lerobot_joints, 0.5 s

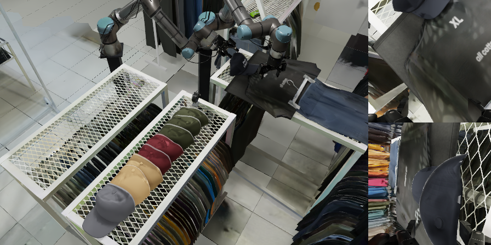R joints 156 -37 83 -196 -91 -90, 251 514 86, 37 77 -52, -22 -47 -86, 68. L joints 102 -61 71 -95 -89 8, 623 628 199, -9 -1 -100, -8 100 0, 87. Camera 1815 83 1309, -63 3 -77, 8 100 -3
{"right_j1.pos": 155.5, "right_j2.pos": -36.9, "right_j3.pos": 83.5, "right_j4.pos": -195.6, "right_j5.pos": -91.0, "right_j6.pos": -89.5, "right_grip.pos": 77, "left_j1.pos": 102.4, "left_j2.pos": -61.1, "left_j3.pos": 70.6, "left_j4.pos": -94.7, "left_j5.pos": -89.4, "left_j6.pos": 8.4, "left_grip.pos": 100}

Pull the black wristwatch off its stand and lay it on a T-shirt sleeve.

{"right_j1.pos": 146.9, "right_j2.pos": -56.2, "right_j3.pos": 107.5, "right_j4.pos": -193.5, "right_j5.pos": -79.0, "right_j6.pos": -107.4, "right_grip.pos": 78, "left_j1.pos": 102.3, "left_j2.pos": -60.8, "left_j3.pos": 70.2, "left_j4.pos": -94.1, "left_j5.pos": -89.6, "left_j6.pos": 7.7, "left_grip.pos": 100}
